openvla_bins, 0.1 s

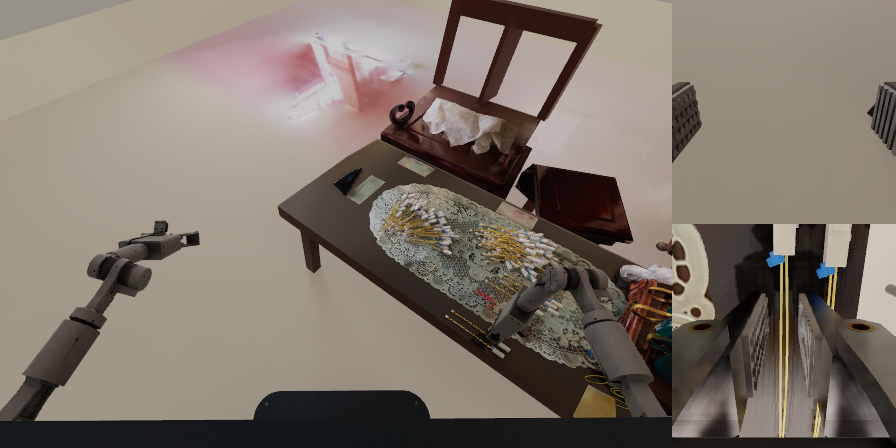R 429 303 880, 0 61 79, -65 60 -46, 16. L -442 31 913, -2 -15 99, 100 -1 2, 81. Base. Camera 912, -1 -61 -79

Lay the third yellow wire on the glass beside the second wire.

135 116 128 128 126 129 57 128 128 128 128 128 128 255 128 128 128
